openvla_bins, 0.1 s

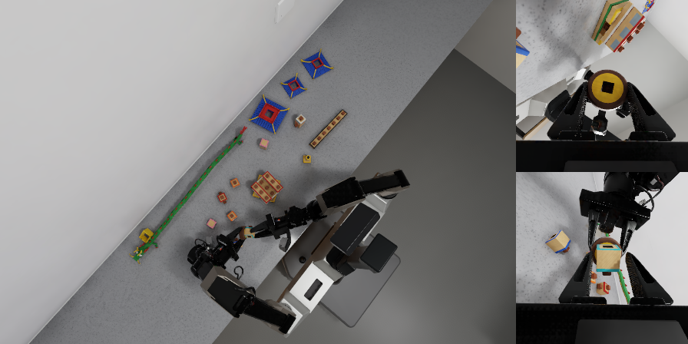R -11 233 1150, -94 34 5, -25 -58 -77, 45. L -64 239 1164, 61 -62 49, -24 -74 -63, 51. Camera 1303, 0 -17 -99

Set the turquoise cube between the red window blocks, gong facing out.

137 124 128 128 128 128 118 128 128 128 128 128 128 27
